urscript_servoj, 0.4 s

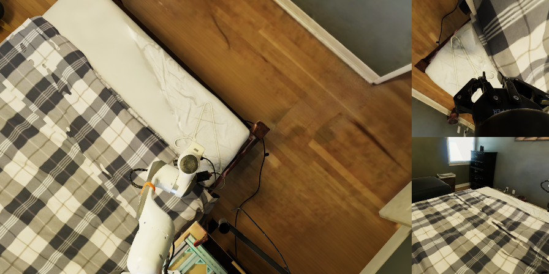R joints -42 33 -14 -112 21 143 -39, 360 -506 181, 8 4 -100, 54 84 8, 40. Camera 315 -581 1445, 5 -5 -100, -70 -71 0
servoj([-0.7290, 0.5701, -0.2487, -1.9505, 0.3735, 2.4989, -0.6788])
rq_move(140)

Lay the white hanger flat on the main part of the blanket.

servoj([-0.9172, 0.9137, -0.1441, -1.5084, 0.3348, 2.3329, -1.0964])
